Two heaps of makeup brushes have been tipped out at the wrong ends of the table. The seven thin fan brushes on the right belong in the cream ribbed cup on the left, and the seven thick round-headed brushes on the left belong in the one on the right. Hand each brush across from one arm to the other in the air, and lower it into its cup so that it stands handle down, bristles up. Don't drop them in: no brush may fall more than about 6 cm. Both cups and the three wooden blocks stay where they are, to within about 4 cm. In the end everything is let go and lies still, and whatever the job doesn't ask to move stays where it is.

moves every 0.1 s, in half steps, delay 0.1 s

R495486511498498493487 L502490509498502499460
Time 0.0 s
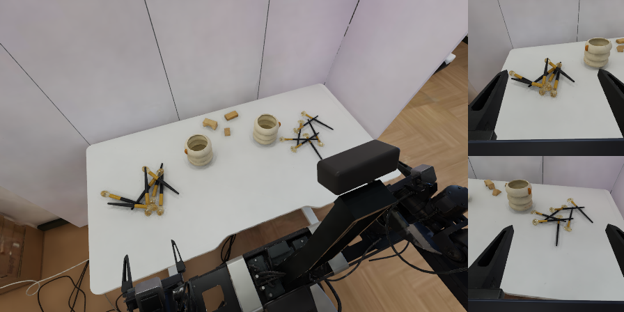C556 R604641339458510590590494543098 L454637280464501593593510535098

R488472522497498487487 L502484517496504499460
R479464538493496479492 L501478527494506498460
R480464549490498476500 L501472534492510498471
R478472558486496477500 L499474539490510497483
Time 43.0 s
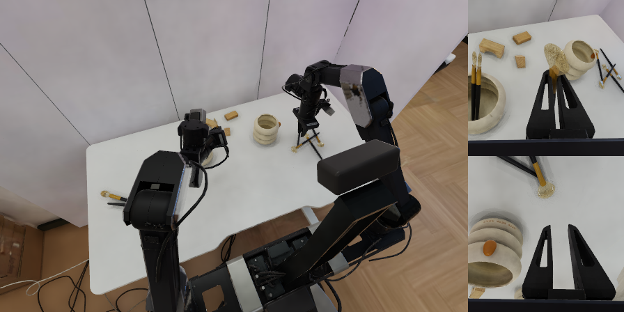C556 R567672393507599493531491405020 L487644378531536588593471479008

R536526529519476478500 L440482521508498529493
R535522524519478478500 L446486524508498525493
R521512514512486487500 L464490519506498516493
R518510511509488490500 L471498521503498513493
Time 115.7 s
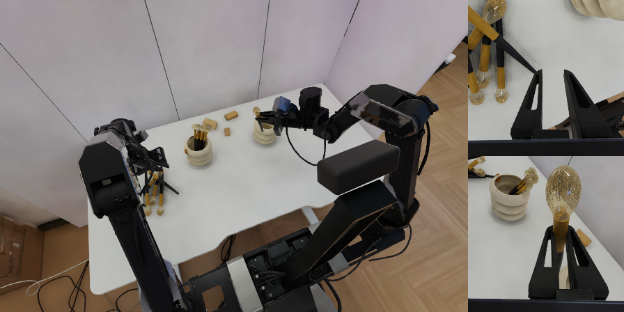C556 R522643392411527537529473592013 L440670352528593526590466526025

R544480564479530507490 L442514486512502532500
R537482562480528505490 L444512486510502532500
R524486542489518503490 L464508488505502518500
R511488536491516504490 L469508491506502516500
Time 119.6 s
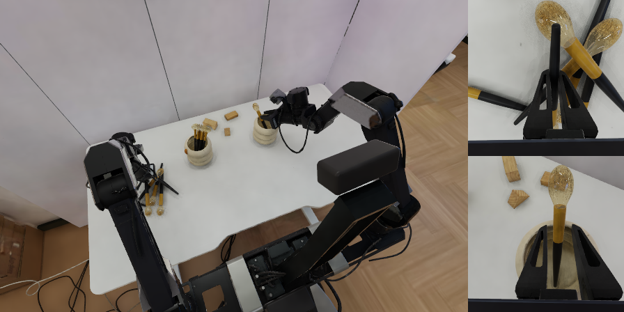C556 R530669415432550554562500578027 L419692352497599515598500520011

R497500497 L504502501
R506488493 L504488501
R514478487 L502476501
R524464482 L500458500
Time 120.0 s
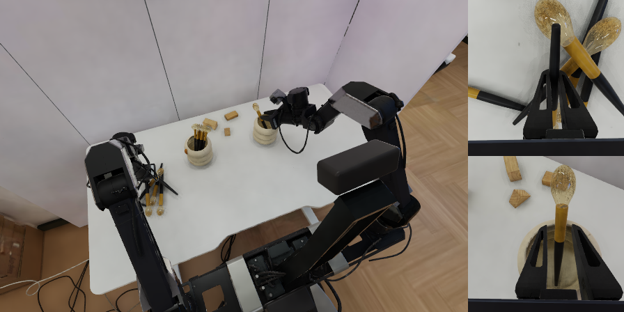C556 R530667413431549554562500579027 L420692351498599513598500519011

R531458479 L498442506
R531462484 L498444506
R528466487 L496454505
R519484493 L498476501
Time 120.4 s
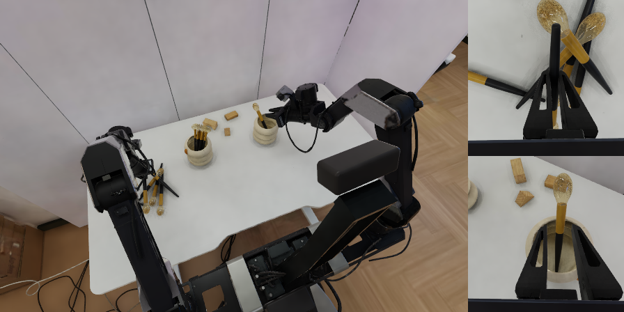C556 R535660410431549553561500579027 L420683352497599514598500519011

R511496499 L499488504
R506502502 L499496502
R506502502 L498496501
R506502502
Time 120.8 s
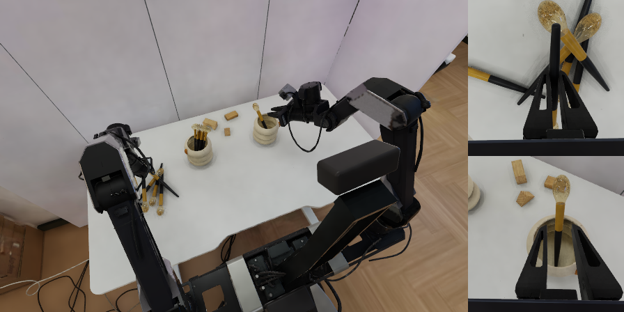C556 R536659409431549554561500579027 L420682352497599514598500519011

R505504504
R503502503
hold
hold
hold
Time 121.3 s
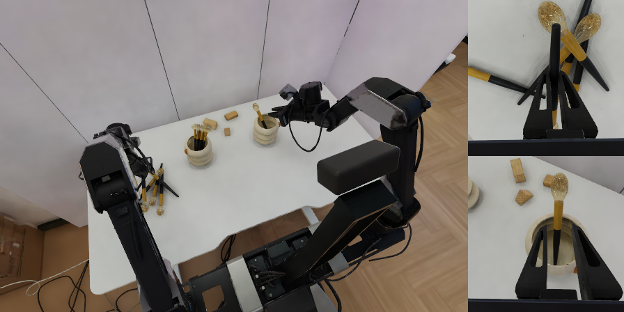C556 R536659409431549554562500579027 L420682352497599514598500519011

hold
R492500485509494498509 L513496499499500496490
R483500470518486497509 L525492501498500491490
R472500451524480496505 L539488501497500487490
R467498441528476497500 L551484504498502483490
R466500437528474495500 L555484503497502482490
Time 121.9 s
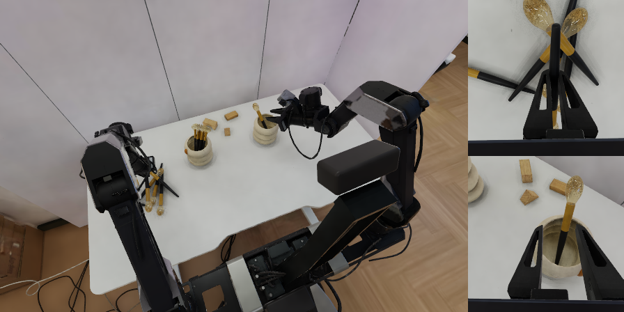C556 R532659403426542552551485584035 L426680351506599512598492519011

R466500437528474495500 L553482502497502482490
R463498438530474498500 L555484503497502482490
R466500437530474498500 L555486503497500482490
R466504437528474495500 L555486503497502481490
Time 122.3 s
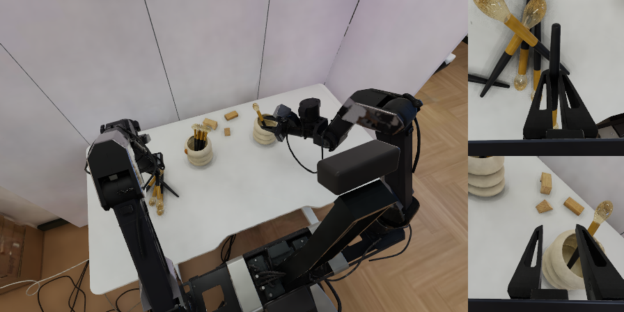C556 R526658392418533548536465586035 L437677352518598510596481519011

R466504437528474495500 L554486500497502481490
R466500437528474495500 L554486500498500483490
R466502437528474495500 L556486501497502482490
R466500437528474495500 L556486499497502481490
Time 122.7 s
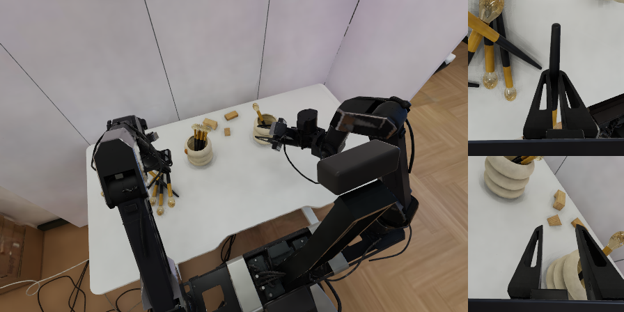C556 R520657381412527539520445581035 L447674352531595508593469519011

R466502437528474495500 L553486502497502481490
R466500437528472495500 L554486500497502482490
R466500437528472497500 L556486501497502482490
R467500439530474498500 L556486499497502482490
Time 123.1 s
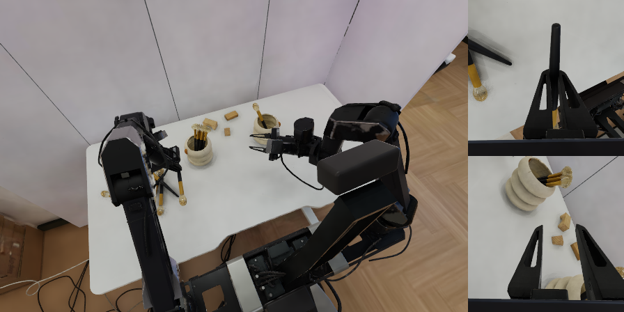C556 R514657370407523528504429570035 L457670352543590506588457519011

R467502439530474496500 L554486500497502482490
R466502437528474495500 L554486500497502482490
R466498437528474497500 L554486500497500481490
R465496438528474497500 L554488498495500480490
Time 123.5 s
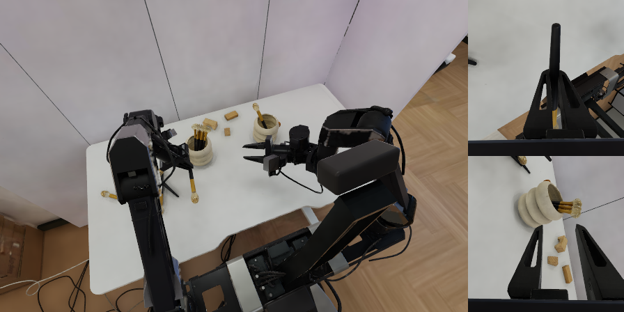C556 R508658358404521516490415552035 L468667352554584505582446520011

R465496438530474498500 L554488498495502482490
R465496438530474498500 L554488498495502482490
R467498439528474497500 L554488500497502482490
R478498459515484498500 L534494499499502489490
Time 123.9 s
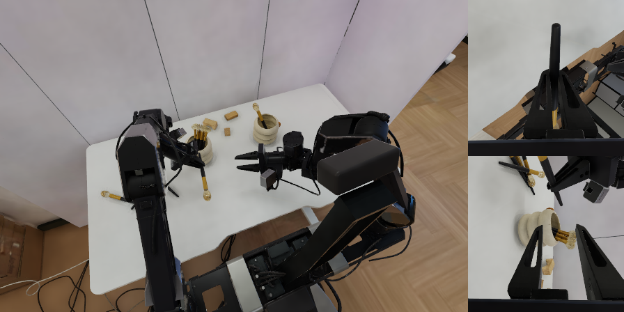C556 R502657348402521504481407530035 L478664352564577502575437521011

R480496466513486497500 L530496498498502491490
R482496468517486498500 L529494500496500491490
R480492466515486500500 L529494500496500491490
R483494470513488499500 L525496499498502491490
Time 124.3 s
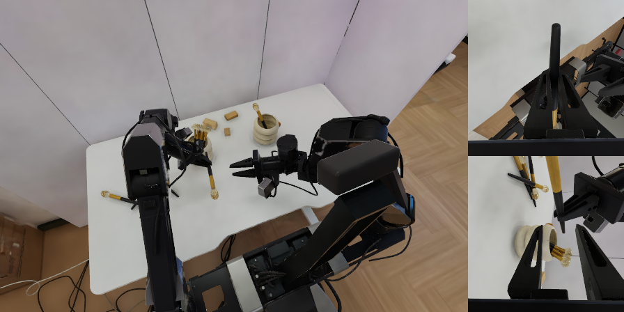C556 R499658342403524498476405519035 L483662352569573501571433522011

R489494480506492500500 L515500500
R492494483504494501500 L511500499
R492494483506494502500 L513500499499500496490
R489494480508492500500 L515498498
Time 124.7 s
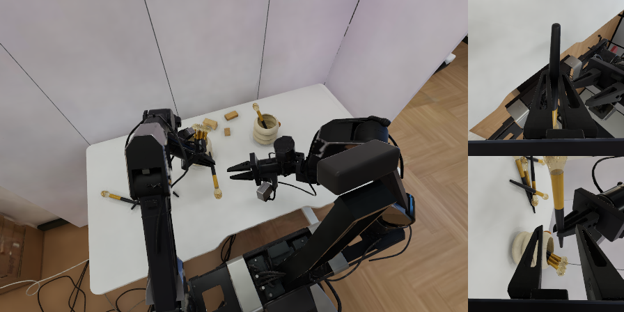C556 R497658339403524495475404513035 L485662352571571500569431521011

R489494480508492500500 L515500500497500495490
R489492480508492500500 L515498498
R493494481506494502500 L513498499499500496490
R495494488 L509498498
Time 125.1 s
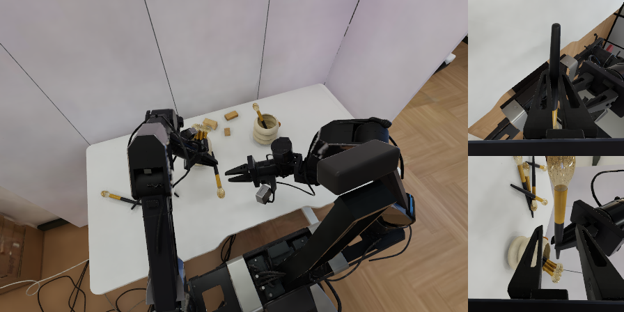C556 R496657337404526492474404507035 L487661352572569500567429522011

R498496493 L502502499
R497496495
R497496495
R497498495
R499498496
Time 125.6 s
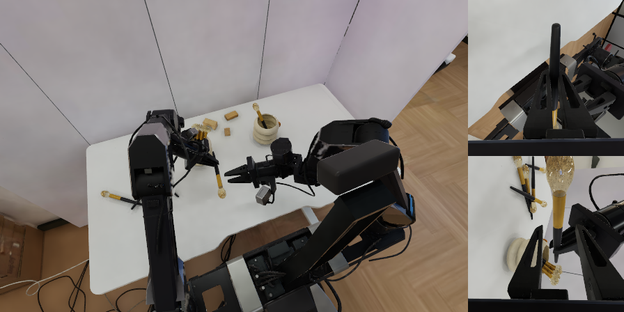C556 R495657336404525491474404507035 L488662352573569500567429522011

hold
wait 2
R484506498500498500493
R468512497502498501493
R457518496502498499495
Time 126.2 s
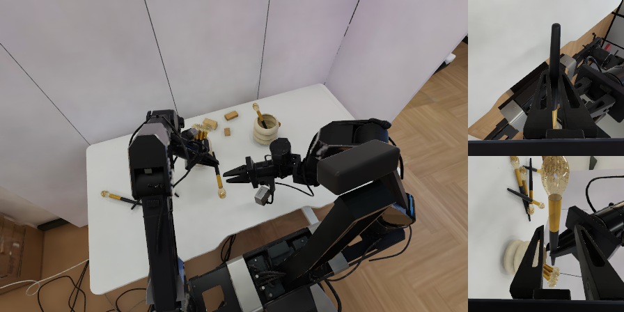C556 R492657336403523490476403506030 L488662352573568500567429522011

R457522496
R473512499500500500471
R490506499500500500472
R498504501498500499485
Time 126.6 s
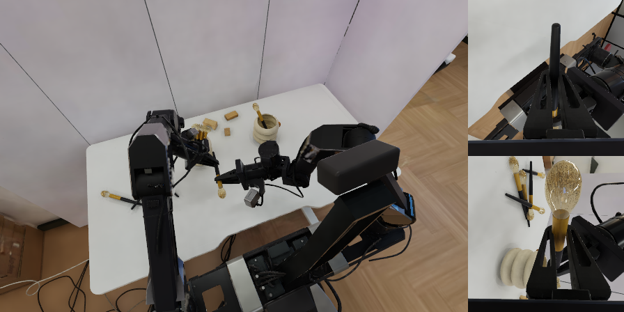C556 R487659335404525490475403505013 L488662352573568500567429522011

R499502502498500499488
R499502502500500500488
R499502502500500500488
L500500500500500500514
L502498501500500500514
L502500501500500500511
